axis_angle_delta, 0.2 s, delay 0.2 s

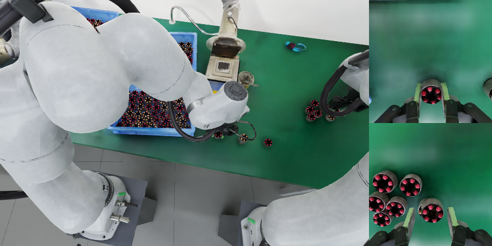R 514 -585 46, -3 0 -100, 1 -100 -1, 55. L 322 -86 20, -1 0 -100, 1 -100 0, 34. Camera -2 -3 831, 40 8 -91, 19 -98 0

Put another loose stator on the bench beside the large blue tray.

right position: 0.3 -0.3 -1.0; rotation: 0.05 -1.00 -0.05 1.4
left position: -0.2 0.2 -0.2; rotation: -0.80 -0.61 -0.01 0.1; gripper: 0.0
